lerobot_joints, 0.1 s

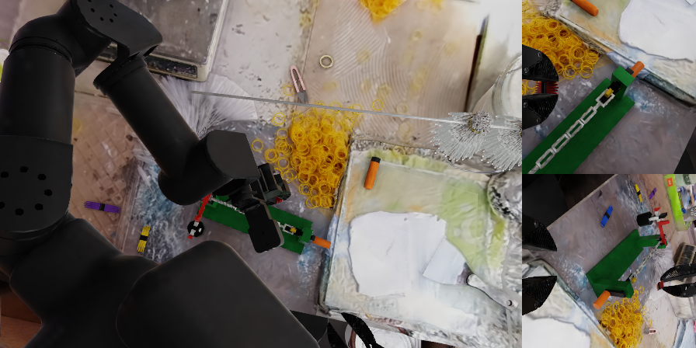R joints 29 -58 27 -91 -9 -28 31, 152 -194 110, 17 80 -57, 98 -21 0, 29. L joints -64 46 -116 -134 -1 62 -22, 262 79 146, 19 -25 -95, -85 43 -29, 15. Camera 144 18 1229, 12 11 -99, 67 -74 0
{"right_j1.pos": 29.5, "right_j2.pos": -58.2, "right_j3.pos": 27.2, "right_j4.pos": -91.5, "right_j5.pos": -9.1, "right_j6.pos": -27.6, "right_j7.pos": 30.9, "right_grip.pos": 27, "left_j1.pos": -64.0, "left_j2.pos": 45.9, "left_j3.pos": -116.3, "left_j4.pos": -134.3, "left_j5.pos": -1.1, "left_j6.pos": 61.7, "left_j7.pos": -21.6, "left_grip.pos": 14}

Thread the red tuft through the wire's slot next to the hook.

{"right_j1.pos": 29.5, "right_j2.pos": -58.2, "right_j3.pos": 27.2, "right_j4.pos": -91.5, "right_j5.pos": -9.1, "right_j6.pos": -27.6, "right_j7.pos": 30.9, "right_grip.pos": 28, "left_j1.pos": -48.1, "left_j2.pos": 55.4, "left_j3.pos": -94.9, "left_j4.pos": -140.6, "left_j5.pos": 12.9, "left_j6.pos": 64.8, "left_j7.pos": -8.4, "left_grip.pos": 0}
